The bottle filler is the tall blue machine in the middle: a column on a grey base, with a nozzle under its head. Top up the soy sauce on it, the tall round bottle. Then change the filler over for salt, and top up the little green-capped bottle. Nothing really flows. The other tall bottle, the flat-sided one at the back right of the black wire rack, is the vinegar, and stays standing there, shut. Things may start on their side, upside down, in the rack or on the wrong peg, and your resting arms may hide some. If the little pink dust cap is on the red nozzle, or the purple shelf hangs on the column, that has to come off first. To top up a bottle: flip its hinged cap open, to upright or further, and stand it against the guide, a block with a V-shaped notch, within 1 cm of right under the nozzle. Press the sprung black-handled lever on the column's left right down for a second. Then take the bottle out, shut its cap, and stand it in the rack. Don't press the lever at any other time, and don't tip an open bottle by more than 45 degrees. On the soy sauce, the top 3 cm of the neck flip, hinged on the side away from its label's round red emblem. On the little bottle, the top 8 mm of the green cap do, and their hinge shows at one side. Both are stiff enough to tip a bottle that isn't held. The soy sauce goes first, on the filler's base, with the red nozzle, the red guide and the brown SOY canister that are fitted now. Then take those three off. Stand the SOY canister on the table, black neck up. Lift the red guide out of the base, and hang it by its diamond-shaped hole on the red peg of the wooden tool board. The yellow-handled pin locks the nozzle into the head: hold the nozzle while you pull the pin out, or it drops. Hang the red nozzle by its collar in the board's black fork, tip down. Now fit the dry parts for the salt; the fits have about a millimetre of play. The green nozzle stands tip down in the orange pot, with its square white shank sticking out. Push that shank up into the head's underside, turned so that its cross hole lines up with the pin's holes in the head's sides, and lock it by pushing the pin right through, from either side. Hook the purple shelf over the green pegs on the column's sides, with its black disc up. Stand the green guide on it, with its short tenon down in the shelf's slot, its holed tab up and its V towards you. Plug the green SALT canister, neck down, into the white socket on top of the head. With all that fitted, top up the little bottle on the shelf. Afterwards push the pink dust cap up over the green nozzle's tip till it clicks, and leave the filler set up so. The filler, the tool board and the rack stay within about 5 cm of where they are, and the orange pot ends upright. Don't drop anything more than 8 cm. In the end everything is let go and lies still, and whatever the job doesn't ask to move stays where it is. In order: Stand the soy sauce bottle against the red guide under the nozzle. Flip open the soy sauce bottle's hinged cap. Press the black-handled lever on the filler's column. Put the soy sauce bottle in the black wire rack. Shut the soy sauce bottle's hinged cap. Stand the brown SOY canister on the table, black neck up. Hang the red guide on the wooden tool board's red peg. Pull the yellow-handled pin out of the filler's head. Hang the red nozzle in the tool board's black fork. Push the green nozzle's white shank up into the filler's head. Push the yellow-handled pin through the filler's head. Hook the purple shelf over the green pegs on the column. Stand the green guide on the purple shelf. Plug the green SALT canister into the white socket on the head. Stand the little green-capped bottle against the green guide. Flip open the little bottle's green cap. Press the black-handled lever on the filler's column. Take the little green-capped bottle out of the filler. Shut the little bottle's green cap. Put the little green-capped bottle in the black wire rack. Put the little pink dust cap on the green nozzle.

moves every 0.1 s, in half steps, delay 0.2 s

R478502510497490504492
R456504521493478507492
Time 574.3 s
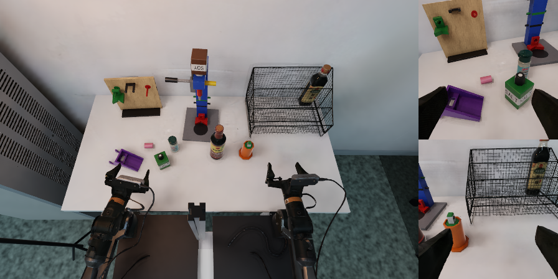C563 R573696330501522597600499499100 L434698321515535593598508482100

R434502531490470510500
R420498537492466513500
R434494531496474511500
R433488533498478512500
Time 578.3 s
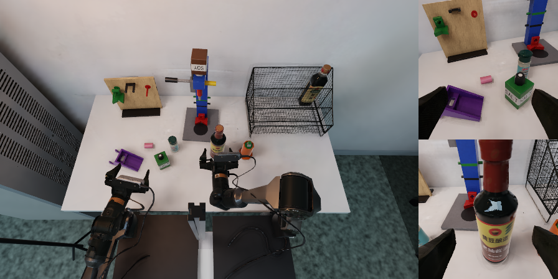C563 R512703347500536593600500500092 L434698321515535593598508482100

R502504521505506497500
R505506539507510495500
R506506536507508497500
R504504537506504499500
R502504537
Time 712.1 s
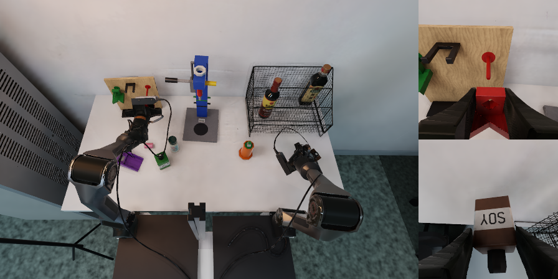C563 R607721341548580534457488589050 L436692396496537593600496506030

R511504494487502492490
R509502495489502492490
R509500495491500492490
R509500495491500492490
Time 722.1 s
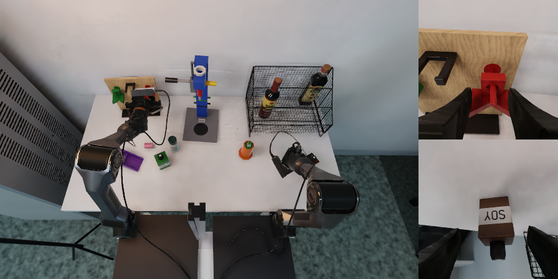C563 R604725336553581526459498591080 L435692403496538592600494507047

R473460503511494504500 L544462457508500499500
R476466510519490507500 L557460465510502500500
R475468516525486508500 L571458464510504500500
R480480513519486507500 L553468475508504499500
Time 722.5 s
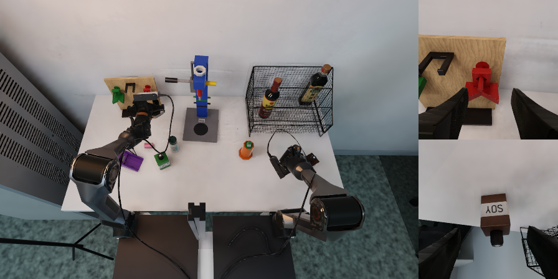C563 R600719336551581530456494590080 L442688397497534594600494505050

R473482518521484510500 L553468475509504497500
R467480527523480510500 L560466472509504497500
R460474532527478511500 L571460468511506498500
R469478527521482508500 L553468475506504499500
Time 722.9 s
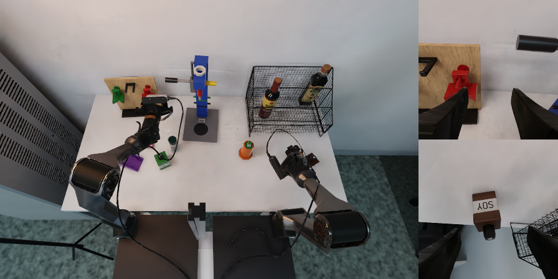C563 R596716338544579543450482585080 L454682392501529596600493501050

R467478529521482508500 L553470475506504499500
R462476530523480510500 L562466472506506499500
R453472535526478513500 L572458470511506498500
R462476530523482510500 L556462479509504497500
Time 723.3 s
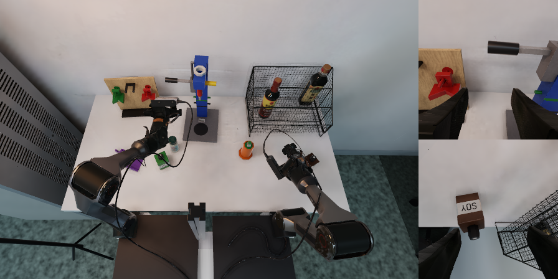C563 R592714341537577552444474579080 L462680388503527596600493499050

R460472532522482512500 L556458479509504497500
R455470535522480514500 L561456476509504497500
R447464537526476515500 L572452472509506497500
R438458544529472517466 L578450469509506497500
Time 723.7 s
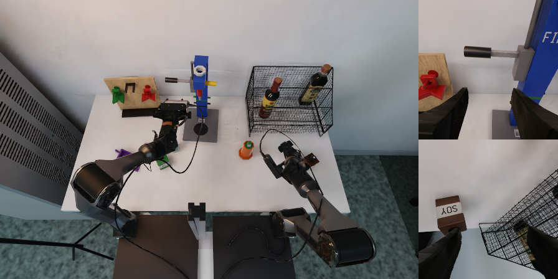C563 R586711345528573563439463570080 L472675384506523597600494495050

R429452547531470520466 L580452471509504497500
R441460538525476519479 L560462480506502499500
R436456540525474521500 L553472487
R432448543525472521500 L550480490502500502500
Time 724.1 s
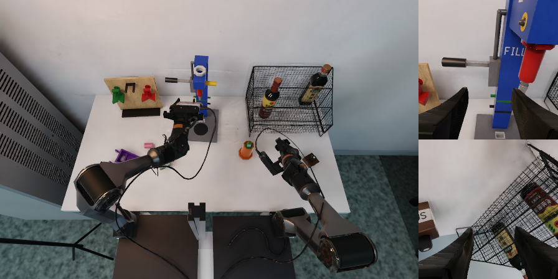C563 R576706352511565575434448555046 L485667379510517598599493491050

R439450538523476520500 L541486495
R436442542524476523500 L536490494502498502500
R434438543524474525500 L527492495
R438442540521476522500 L521494498502496502500
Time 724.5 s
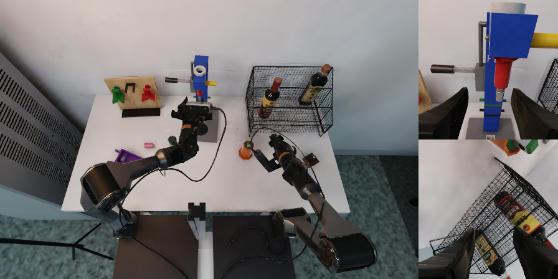C563 R567701356496559580433439542046 L491665378509516598600494492050

R436440540520474524500 L514496498
R432436541518472525500 L510500500
R439440536516474523500 L508500499
R435438535514472525500 L508500499
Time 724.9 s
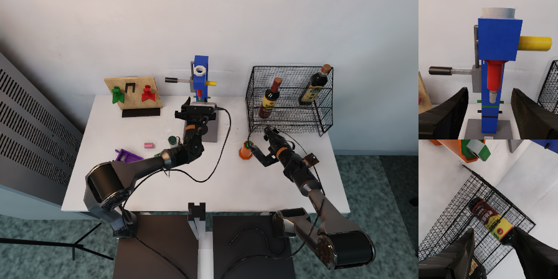C563 R558694361479550584436428527046 L492664377507515599600496494050

R433436535514472527500 L508500499
R440438530512474524500 L506502499
R436436529512472526500 L504502501
R434432531509472530500
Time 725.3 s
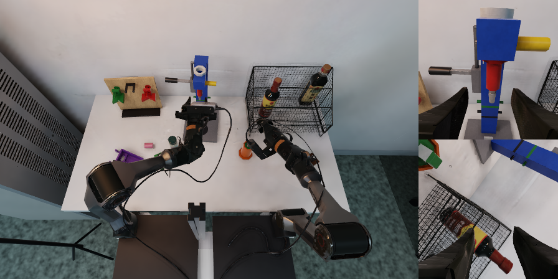C563 R548686366462542582442420514046 L493664377507515599600495494050

R443438527508474526500
R441434526507472528500
R437432526507470530500
R446440521505474527500
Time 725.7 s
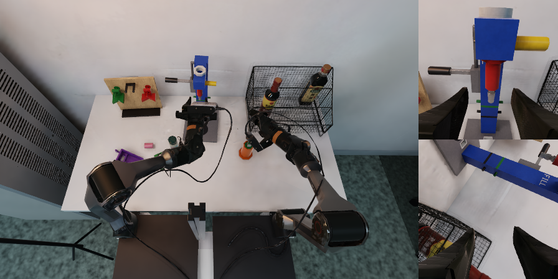C563 R538678370446534577451413504046 L493664377507515599600495494050

R444436521503472529500
R441432522503470531500
R450442518501474527500
R446440517501472529500
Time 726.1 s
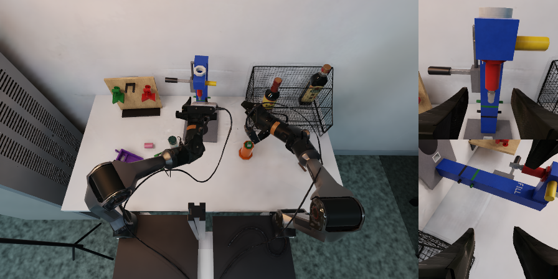C563 R529670374432524569464407497046 L493664377507515599600495494050

R442438518499470530500
R453446514500474524500
R454448510498474524500
R454452508498474524500
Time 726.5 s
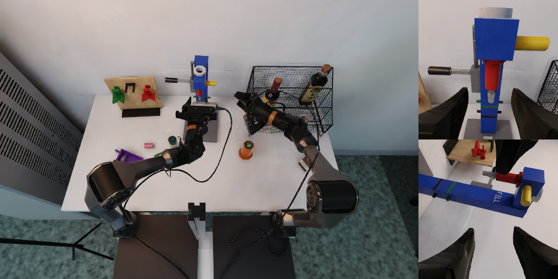C563 R522663378421515559478403495046 L493664377507515599600495494050

R456456507496476524500
R459462505496478522500
R465464504497480520500
R469466503497482518500
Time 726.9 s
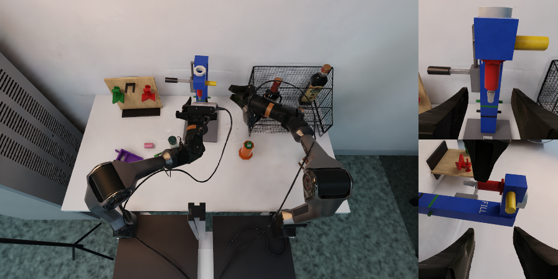C563 R516659380414508550488401495046 L493664377507515599600495494050

R476468500499486516500
R478470498500488514500
R478472498498488514500
R478472500498488514500
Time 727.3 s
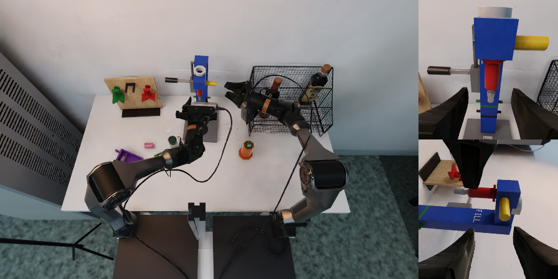C563 R513657381410504544494400497046 L493664377507515599600495494050

R480474501498488514500
R482474499498488514500
R486474498500490510500
R491476494501494508500
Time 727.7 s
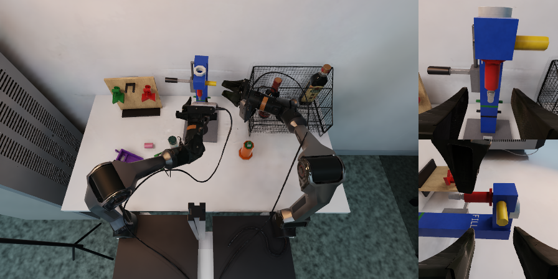C563 R510657382408501540498400498046 L493664377507515599600495494050

R495476495501496506500
R495478495501496506500
R495478495501496506500
R495478495501496506500
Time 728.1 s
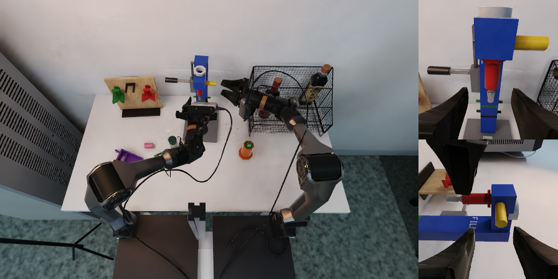C563 R510656382408500539499400499046 L493664377507515599600495494050

R495482495501496506500
R497488495
R498494498
hold
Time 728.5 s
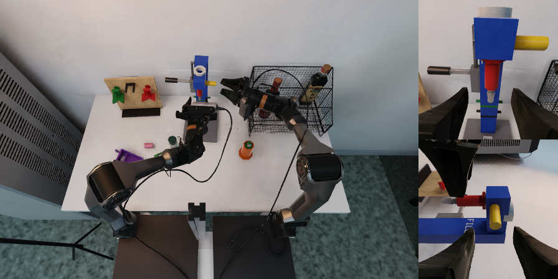C563 R509654381407498537502400498046 L493664377507515599600495494050

hold
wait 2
R488500500 L503498517498500500500
R478498500499500504500 L505498531
R473498501 L506498538
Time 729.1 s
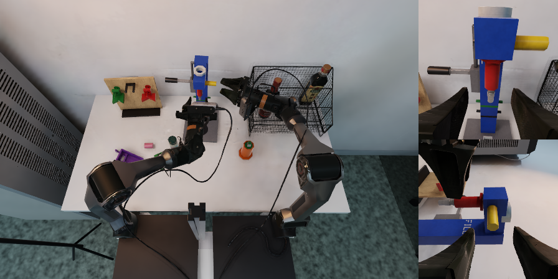C563 R508653381407497537502400498046 L494664378507515599600495493050

R476500510 L500500535
R481504515 L499502530
R483504517 L500500524
R487504516 L501500520
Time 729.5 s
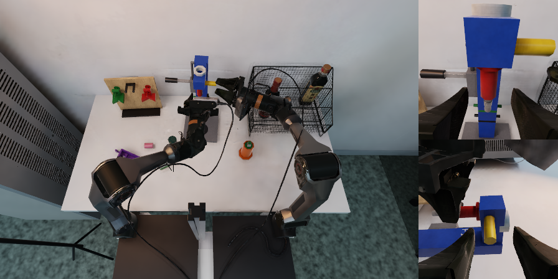C563 R504652381406495535505400499046 L494664383507517598600495493050

R489504514 L501496516
R489504514 L501496516
R489504514 L501496518
R491506515 L499496516
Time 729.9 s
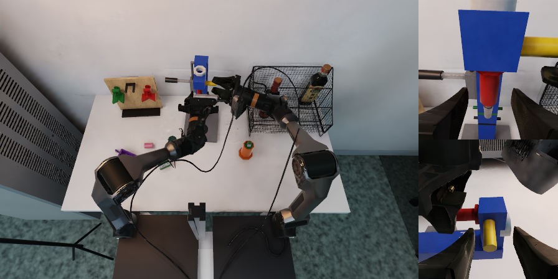C563 R501652382407495535505400499046 L495665386507517598600495494050

R496506513 L500496510
R500506510 L499494506
R503506509 L499494504
R503504509 L499492504
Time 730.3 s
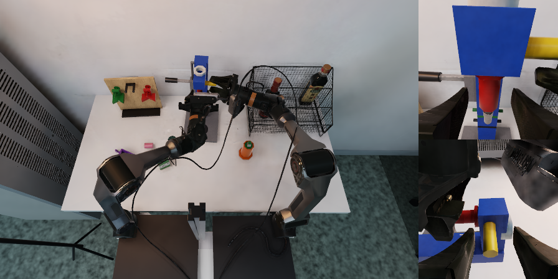C563 R499652382407495535505400499046 L495666388507518598600495494050

R503504509 L500494502
R503504509 L500494502
R503504507
R501504504
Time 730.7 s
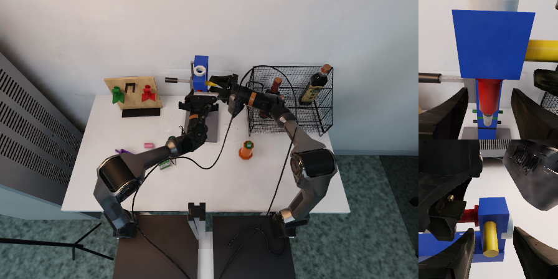C563 R499652383407496536504400499046 L495665388507517598600495493050

hold
hold
hold
hold
